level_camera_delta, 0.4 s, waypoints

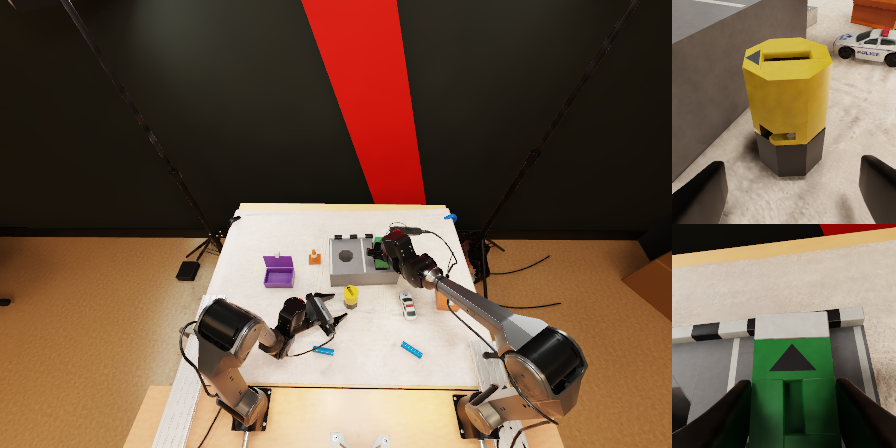R 137 726 496, -13 64 76, 99 15 4, 44. L -18 833 340, 79 38 49, 53 0 -85, 70. Camera 876, -2 77 63, 100 3 0

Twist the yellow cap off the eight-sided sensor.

R501510502501500501456 L525512516500500500502
